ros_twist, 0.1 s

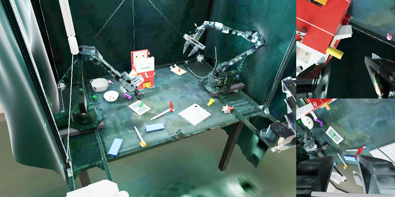R 80 -239 292, -6 59 -80, -49 -72 -50, 33. L 137 125 136, 87 -32 -38, 10 87 -49, 54. Camera -1021 484 936, 73 -30 -62, -38 -93 0

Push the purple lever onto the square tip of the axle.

right_twist: {linear: {x: 0.000, y: 0.000, z: 0.000}, angular: {x: 0.00, y: 0.00, z: 0.00}}
right_gripper: {position: 0.033}
left_twist: {linear: {x: -0.017, y: 0.023, z: -0.004}, angular: {x: -0.58, y: 0.36, z: 0.17}}
left_gripper: {position: 0.055}
